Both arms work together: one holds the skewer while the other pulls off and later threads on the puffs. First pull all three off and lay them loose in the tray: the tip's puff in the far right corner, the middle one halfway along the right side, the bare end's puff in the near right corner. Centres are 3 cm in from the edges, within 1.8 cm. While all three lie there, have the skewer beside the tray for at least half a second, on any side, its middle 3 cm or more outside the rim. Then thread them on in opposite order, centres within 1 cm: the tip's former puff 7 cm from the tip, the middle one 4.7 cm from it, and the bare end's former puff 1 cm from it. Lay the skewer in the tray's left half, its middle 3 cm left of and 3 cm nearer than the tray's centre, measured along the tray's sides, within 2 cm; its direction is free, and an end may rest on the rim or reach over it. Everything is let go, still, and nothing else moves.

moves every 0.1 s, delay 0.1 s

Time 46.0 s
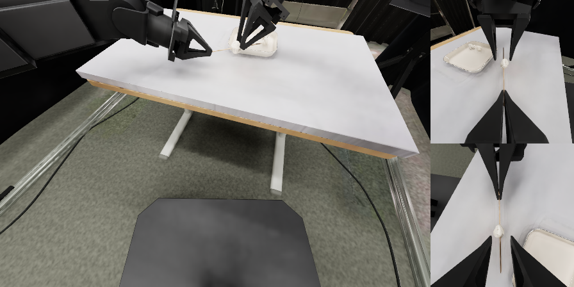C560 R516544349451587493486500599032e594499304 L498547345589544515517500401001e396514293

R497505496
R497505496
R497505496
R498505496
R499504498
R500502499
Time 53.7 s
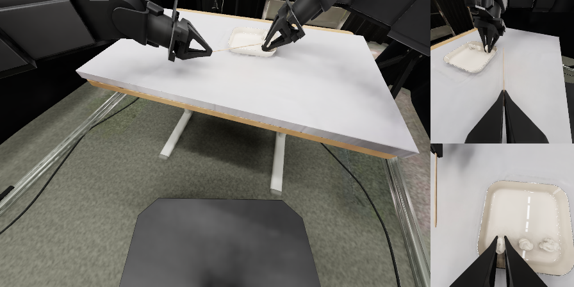C560 R538555368440580508514501599011e602510302 L498547345588544515517500401001e396514293

R500502500500500500514
R500501500500500500514
R500501500500500500510
hold
hold
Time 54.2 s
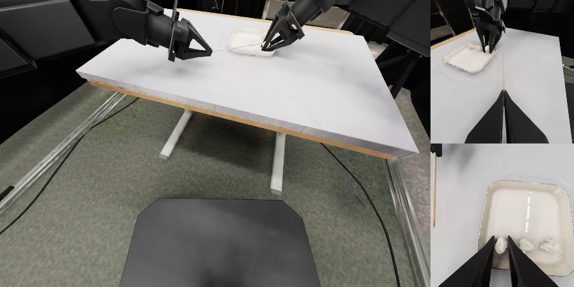C560 R538555368440580508514500599023e602510302 L498547345589544515517500401001e396514293

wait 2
R501496500
R501491500
R502479501
R504470502
R505468512502505500500
R505475519501509500500
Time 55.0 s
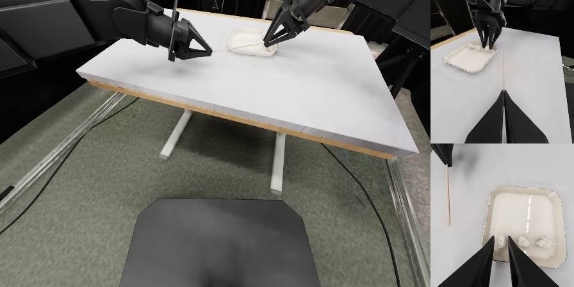C560 R538549369439579508515501599024e602509302 L498547345589544515517500401001e396514293

R505490523500512500505
R505497527500514500505
R505499521500511499500
R504499517500509499500
R503499515501508498500
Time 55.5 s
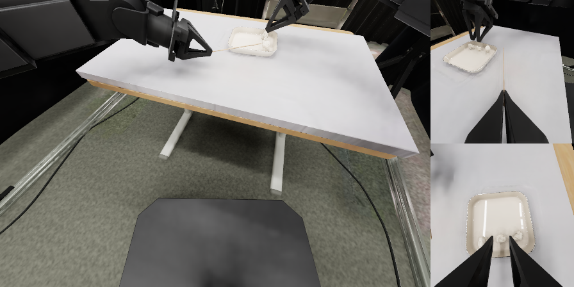C560 R540546379441579520534502594028e599506303 L498547345589544515517500401001e396514293

R504499514501507499500
R503498511500505499500
R503498509500505499500
R502498507500504499500e498502501
R502499506500503499500e499502501
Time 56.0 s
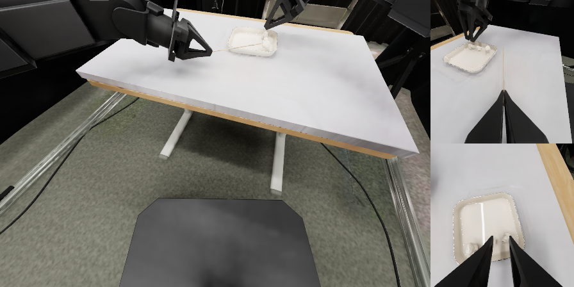C560 R541547385445579526544502590028e597506304 L498547345589544515517500401001e396514293

R499495508501503501500
R500498507500504500500
R501498505500503500500
R501498502
R501498501
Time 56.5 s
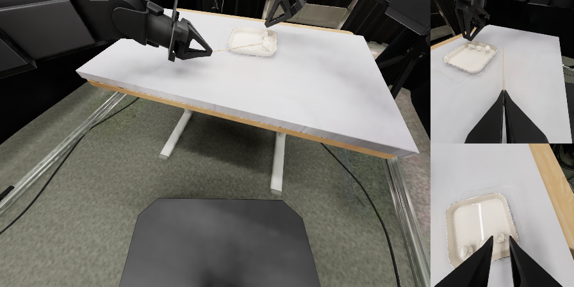C560 R542546388447580529549501587028e595506305 L498547345589544515517500401001e396514293

R500498501
R499498500
R500498500
R499498500
R500498500
R500498500
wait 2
R500503499
R500507498
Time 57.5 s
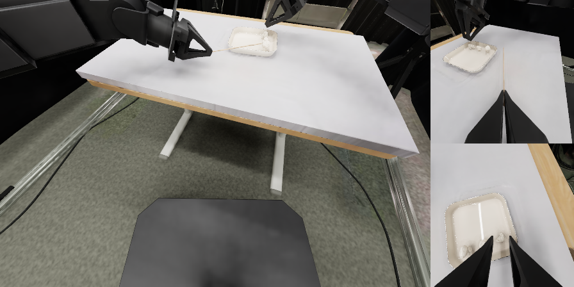C560 R542546388447580529549501587028e595506305 L498547345589544515517500401001e396514293

R501513498
R501519496
R501520495
R502517496
R504512498
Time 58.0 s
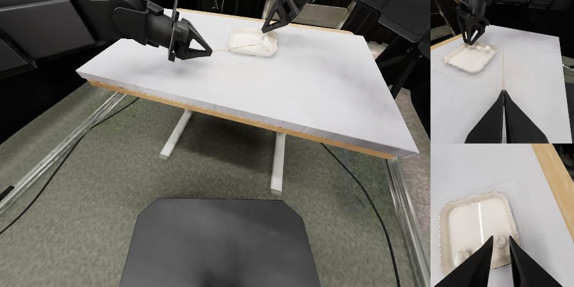C560 R541550388446579530549501587028e595508305 L498547345589544515517500401001e396514293

R505512498
R505513498
R506512499
R506511499
R506511499
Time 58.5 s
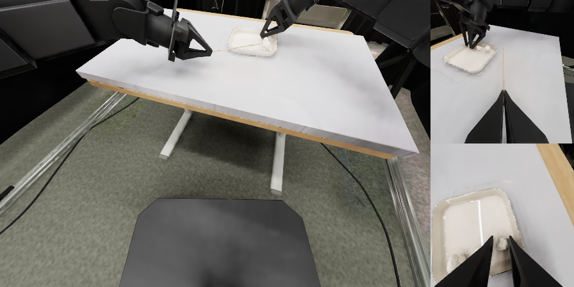C560 R541553388445578530549501587028e595510305 L498547345589544515517500401001e396514293

R506509499
R506508499
R506506499
R506506499
R506506499
R506506499
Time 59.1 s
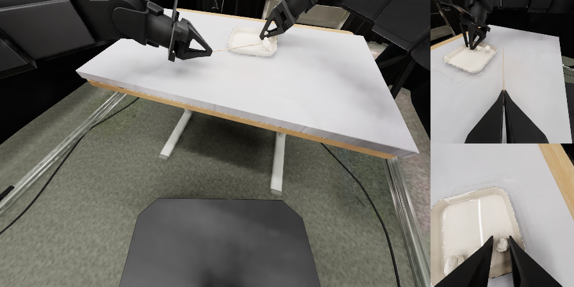C560 R540554388445578529549501587028e596510305 L498547345588544515517500401001e396514293

R505505499
R504503500
R502502500
R501502500
R501502500
R501502500
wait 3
R501500500
R501499500
R500498500500500500491
R500498500500500500491
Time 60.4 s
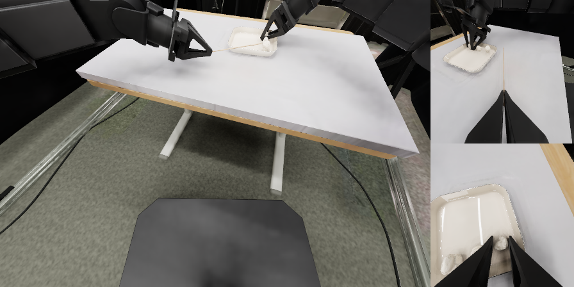C560 R542555388446579530549501587026e596511305 L498547345589544515517500401001e396514293

R500498500500500500495
hold
hold
hold
R499498500500500500491
R499498500500500500491
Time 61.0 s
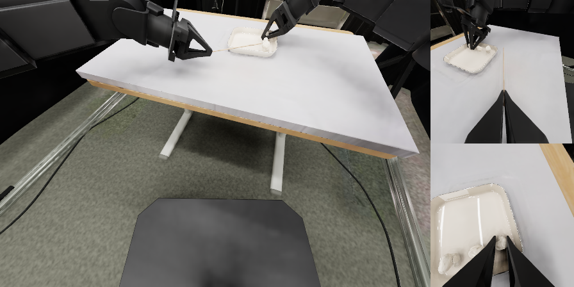C560 R542555388446579530549501587017e596510305 L498547345589544515517500401001e396514293

R498499500500500501495
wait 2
R499499500501500500505
R499494500
R500490499
R502479498
R504471497
R507465492501497501500
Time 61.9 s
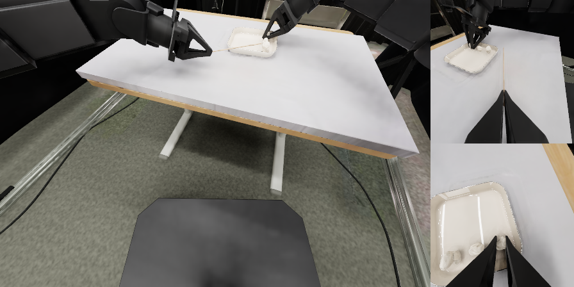C560 R543554388448580528550502587015e597510304 L498547345589544515517500401001e396514293

R507465487502495501500
R504478477502490500500
R499487469501485498500
R493492466500482497500
R489492464501481498500e510501494
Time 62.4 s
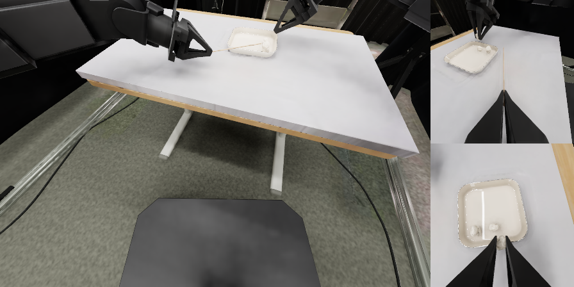C560 R547547377447582519536501593015e603506301 L498547345588544515517500401001e396514293

R490495464501481497500e510501494
R492496463501481498500
R490494464501481498500
R491496466500482498500
R493496478500489499500
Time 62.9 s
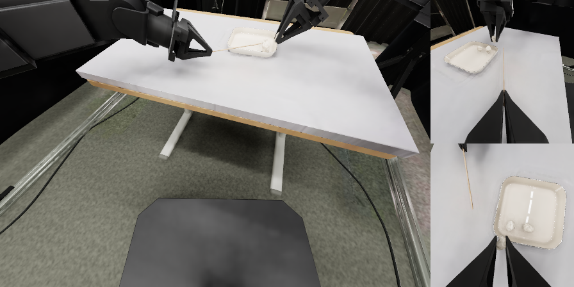C560 R543547360449586502504500600015e606505298 L498547345588544515517500401001e396514293

R491497483500492499500e499487498
R489494484501492499500e498485498
R490493485501493498500
R487492490501496501500
R486494493
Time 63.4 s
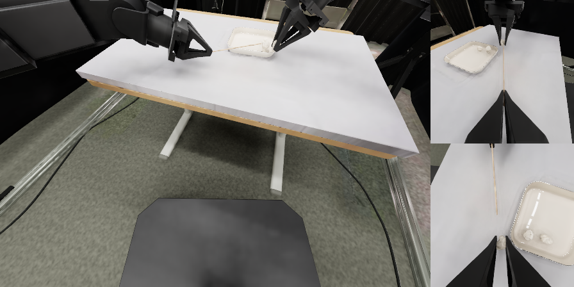C560 R540548353453588495492501600015e606502298 L498547345589544515517500401001e396514293

R487493495
R487493496e494490501
R488492497e494489501
R489493497502497498500
R486494496501497499500
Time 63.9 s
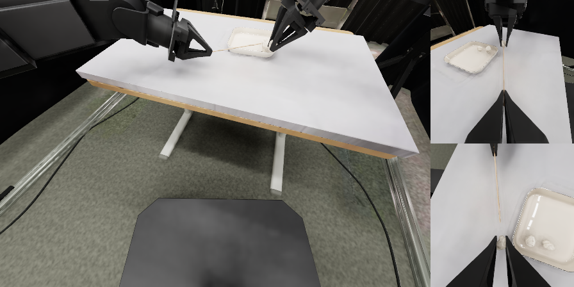C560 R537547352452587495492501600015e605500298 L498547345589544515517500401001e396514293

R487495496
R491494497
R493493498
R494494498
R494494498
R494494498
R494495498
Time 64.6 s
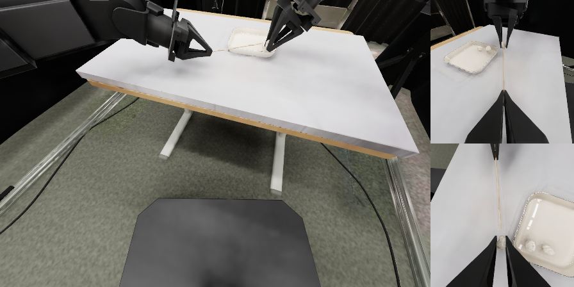C560 R535547351453588495491501600014e604500299 L498547345589544515517500401001e396514293

R496497498
R498498499
R499498500
hold
R498498500
R497498500
R494498499
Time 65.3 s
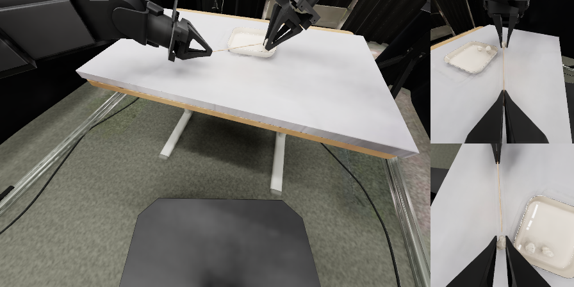C560 R534546351453588495490501600014e603499299 L498547345589544515517500401001e396514293

R490498498
R487498497
R486499497
R482500496
R478501495
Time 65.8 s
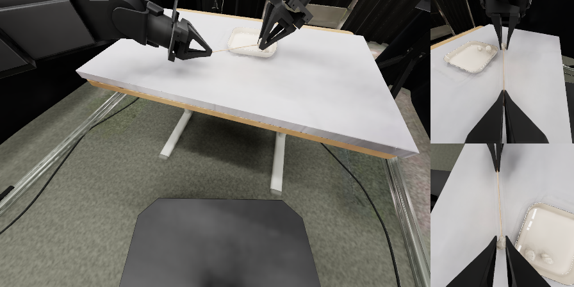C560 R529546351453588495491501600014e601499300 L498547345588545515517500401001e396514293

R473503493
R472504492
R480503493
R483503494
R485502496
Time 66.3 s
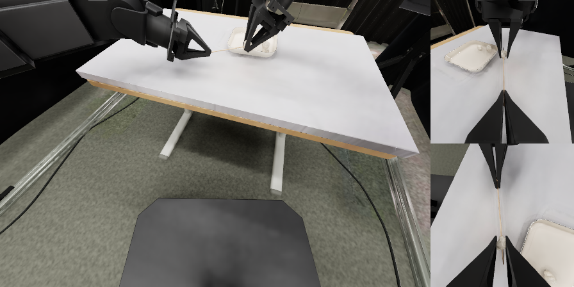C560 R520546349453588494491502600014e597498302 L498547345588545515517500401001e396514293

R486502496
R487502496
R489502497
R490502497
R490501498
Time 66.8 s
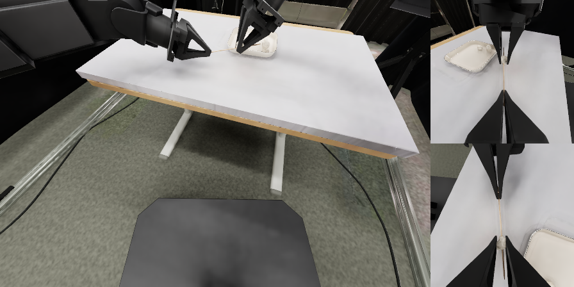C560 R515547348453588494491502600014e594498304 L498547345588545515517500401001e396514293

R490501498
R492501498
R495501498
R497500499
R498500499
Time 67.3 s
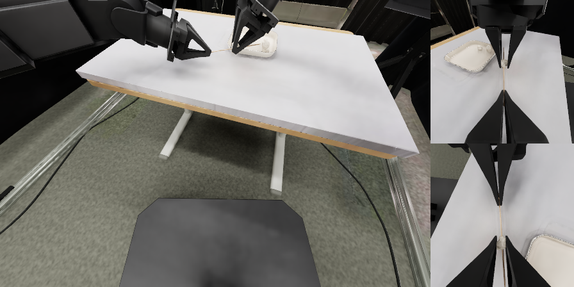C560 R512547348453588494491501600014e593498304 L498547345588545515517500401001e396514293

hold
hold
hold
hold
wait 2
R499501500500500501517
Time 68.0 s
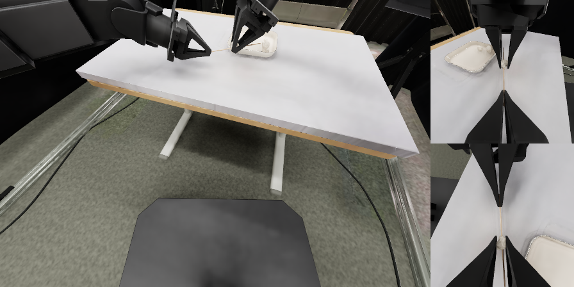C560 R512546348453588495490501600014e593498304 L498547345588544515517500401001e396514293

R499501500500500501517
R501501500500500500511
R502502501
R502502501
R501502501
R504498501
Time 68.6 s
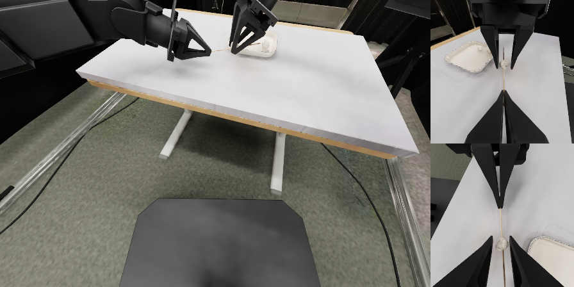C560 R511546347452588495490500599029e593498304 L498547345588544515517500401001e396514293

R506494502
R512485504
R517478507
R524479518501507502500
R531481529501512504500
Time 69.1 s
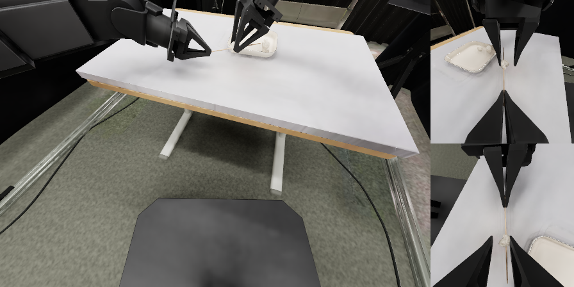C560 R513543347452588493487501599029e594498304 L498547345588544515517500401001e396514293

R533493534500514504500
R530499536500515505500
R526501532500514504500
R528505532500514504500
R529505534501514505500
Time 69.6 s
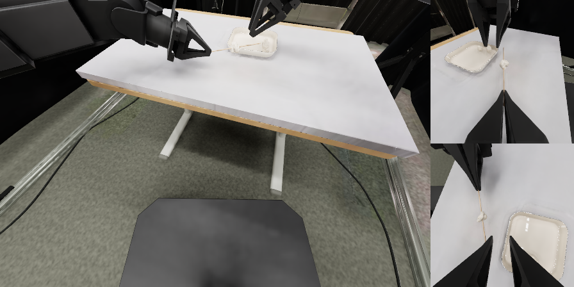C560 R524541359448585503505500600029e597498302 L498547345588544515517500401001e395514293

R529504534500514505500
R527503530500513504500
R522502525501511504500e505510500
R519501520501509503500e505509500
R517501517500508503500
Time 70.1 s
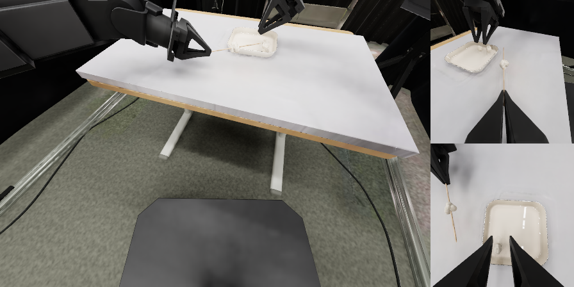C560 R533544371444582512521500598029e599502302 L498547345588544515517500401001e395514293

R517500515500507502500
R514499513500506502500
R512499511500505502500
R512500510500505501500
R511500511500505501500
